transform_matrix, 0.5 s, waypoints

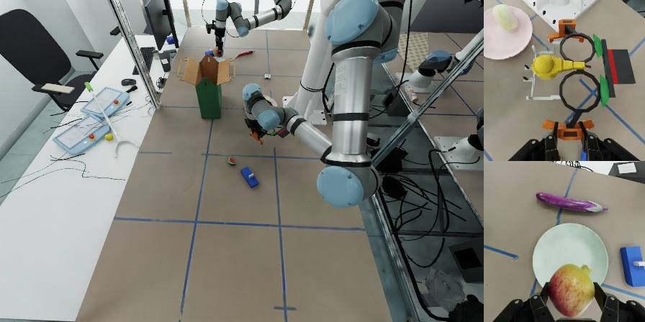R 607 -491 139, 16 5 -99, 28 -96 0, 76. L 322 372 161, -14 -15 -98, -70 71 -1, 39. Camera 388 1115 996, 1 -56 -83, -100 -3 1
right matrix: 0.945 0.283 0.164 0.607 0.279 -0.959 0.045 -0.491 0.170 0.003 -0.985 0.139; gripper: 0.076
left matrix: -0.700 -0.700 -0.141 0.322 -0.685 0.714 -0.148 0.372 0.204 -0.006 -0.979 0.161; gripper: 0.039

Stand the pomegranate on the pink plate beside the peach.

right matrix: 0.936 0.312 0.162 0.576 0.308 -0.950 0.050 -0.462 0.170 0.003 -0.985 0.141; gripper: 0.036
left matrix: -0.699 -0.701 -0.141 0.322 -0.685 0.714 -0.147 0.371 0.204 -0.006 -0.979 0.161; gripper: 0.000
